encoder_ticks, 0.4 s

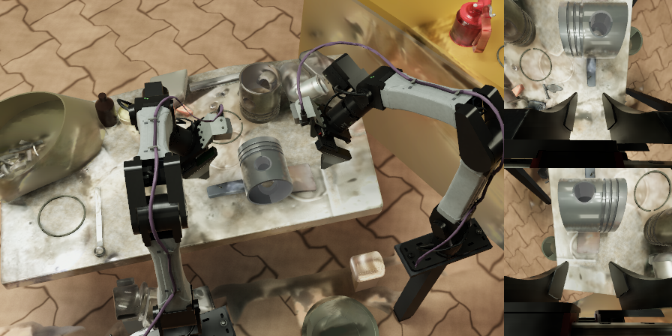R joints 23 91 66 -42 -33 -51, 285 -112 120, 8 62 -78, 99 -14 -1, 87. L joints -12 107 85 -64 41 84, 335 151 121, -9 -66 -75, -99 14 0, 52. Camera -417 322 1273, 51 -20 -84, -35 -94 1
2315,3087,2793,1571,1674,1463,87,1912,3269,3020,1319,2517,3009,52

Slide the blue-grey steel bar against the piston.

2315,3087,2793,1571,1678,1463,87,1916,3264,3022,1296,2500,3017,52
